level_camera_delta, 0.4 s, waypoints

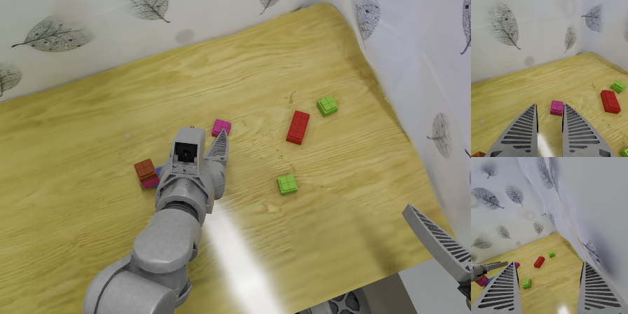R 299 611 154, -29 39 87, 93 32 16, 119. L -53 748 330, 10 62 78, 99 -1 -12, 48. Camera 831, 0 93 36, 100 0 0

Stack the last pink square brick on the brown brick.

L522521536501520502501
